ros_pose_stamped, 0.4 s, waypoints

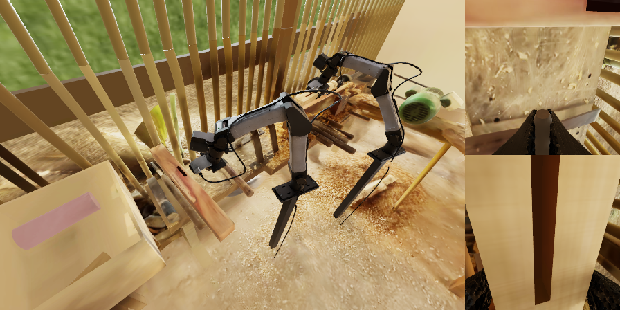R 471 -121 178, 31 9 -95, 90 29 32, 76. L 186 664 108, 34 16 -93, 89 27 37, 11. Camera -358 780 723, 66 -28 -70, -39 -92 0
right_pose: {position: {x: 0.4706, y: -0.1209, z: 0.1783}, orientation: {x: 0.581, y: 0.798, z: 0.129, w: 0.099}}
right_gripper: {position: 0.0764}
left_pose: {position: {x: 0.1859, y: 0.6639, z: 0.1084}, orientation: {x: 0.582, y: 0.791, z: 0.166, w: 0.090}}
left_gripper: {position: 0.0114}

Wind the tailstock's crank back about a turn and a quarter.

right_pose: {position: {x: 0.4693, y: -0.1215, z: 0.1804}, orientation: {x: 0.581, y: 0.797, z: 0.130, w: 0.100}}
right_gripper: {position: 0.0357}
left_pose: {position: {x: 0.1630, y: 0.6584, z: 0.1446}, orientation: {x: 0.597, y: 0.795, z: -0.066, w: -0.089}}
left_gripper: {position: 0.0319}
